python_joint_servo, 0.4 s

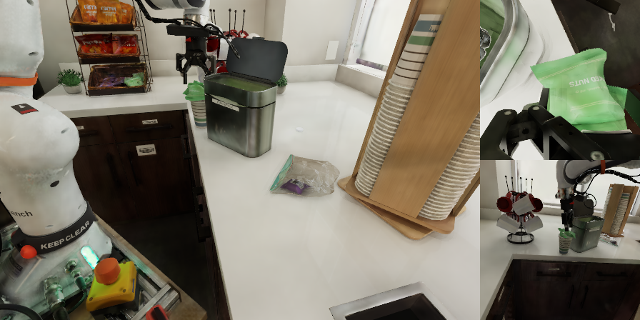R joints 8 15 8 -96 -4 99 -8, 557 142 171, -22 -9 -97, -41 91 1, 79. Camera -64 -502 406, 69 49 -54, 58 -81 2
arm.servo_j([0.146, 0.269, 0.134, -1.678, -0.074, 1.720, -0.132])
arm.gripper.move(0.079)

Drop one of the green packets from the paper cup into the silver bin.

arm.servo_j([0.145, 0.243, 0.133, -1.768, -0.080, 1.815, -0.125])
arm.gripper.move(0.080)
